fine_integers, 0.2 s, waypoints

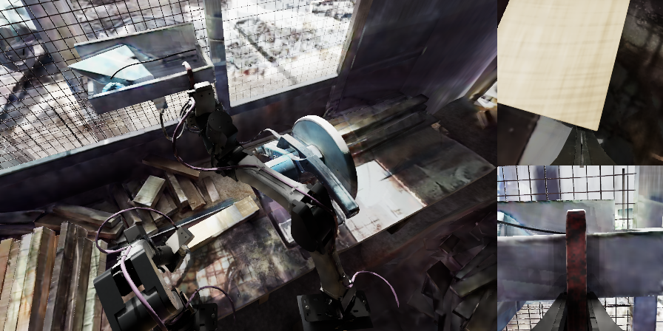R 498 146 472, 89 32 32, 34 -94 -1, 12. L 204 243 27, 37 -46 -81, -72 -69 6, 0. Camera -106 30 875, 62 -3 -78, -7 -100 -2
49797,14607,47156,-16586,-2783,-23115,1187,20446,24315,2734,25245,-10576,7806,0

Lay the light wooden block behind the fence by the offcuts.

49997,14747,46755,-16558,-2891,-23157,0,20558,23465,3014,24690,-10533,8174,0
